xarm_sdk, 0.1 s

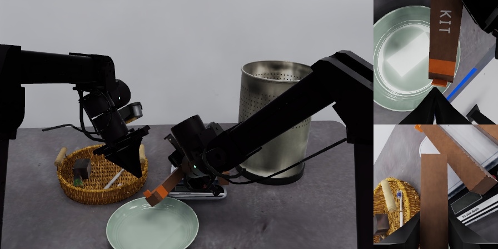R 369 -12 102, 78 23 -59, -34 -63 -70, 24. L 292 89 143, -27 -47 -84, -46 -71 54, 0. Camera -327 3 545, 91 -3 -42, -3 -100 0
right.set_servo_cartesian([369.2, -12.5, 102.4, -130.0, -24.2, -54.8])
right.set_gripper_position(229)
left.set_servo_cartesian([291.7, 89.3, 142.7, 147.6, -1.6, -32.4])
left.set_gripper_position(0)

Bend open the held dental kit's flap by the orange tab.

right.set_servo_cartesian([368.9, -13.1, 102.3, -130.2, -24.4, -54.7])
right.set_gripper_position(175)
left.set_servo_cartesian([291.1, 88.3, 142.6, 147.5, -1.7, -32.5])
